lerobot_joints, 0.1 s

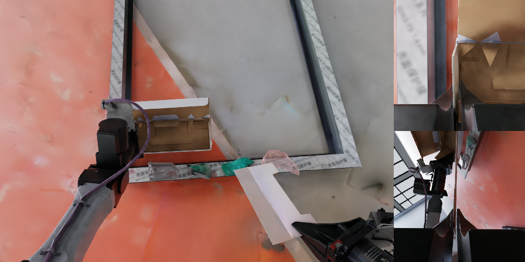R joints -22 57 55 -50 -45 62, 253 -181 253, 67 49 -56, -58 -12 -81, 2. L joints -5 110 69 -1 -6 -7, 494 200 70, 75 3 -66, 6 -100 2, 2. Camera 222 16 810, 38 0 -93, 0 -100 0
{"right_j1.pos": -22.5, "right_j2.pos": 57.0, "right_j3.pos": 55.0, "right_j4.pos": -50.0, "right_j5.pos": -45.1, "right_j6.pos": 62.3, "right_grip.pos": 2, "left_j1.pos": -5.3, "left_j2.pos": 109.9, "left_j3.pos": 69.2, "left_j4.pos": -0.7, "left_j5.pos": -6.0, "left_j6.pos": -6.7, "left_grip.pos": 2}

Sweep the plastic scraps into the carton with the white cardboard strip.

{"right_j1.pos": -14.2, "right_j2.pos": 53.0, "right_j3.pos": 53.1, "right_j4.pos": -49.1, "right_j5.pos": -39.8, "right_j6.pos": 69.6, "right_grip.pos": 0, "left_j1.pos": -5.5, "left_j2.pos": 109.7, "left_j3.pos": 68.1, "left_j4.pos": 0.1, "left_j5.pos": -6.3, "left_j6.pos": -7.0, "left_grip.pos": 1}
